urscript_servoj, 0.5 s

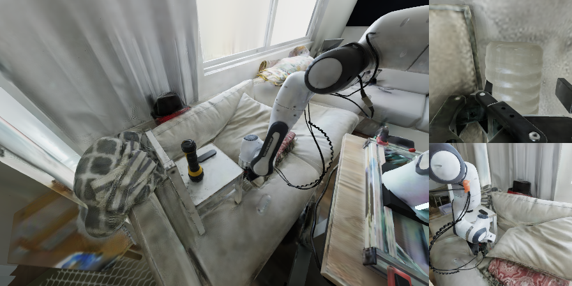R joints -14 89 11 -89 -22 173 27, 489 61 38, -6 18 -98, 33 93 15, 74. Camera 320 486 827, 48 -54 -69, -78 -62 -6
servoj([-0.2389, 1.5597, 0.1988, -1.5571, -0.3887, 3.0107, 0.4745])
rq_move(42)

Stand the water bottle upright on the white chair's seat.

servoj([-0.2512, 1.5857, 0.2140, -1.5229, -0.3869, 2.9895, 0.4576])
rq_move(194)
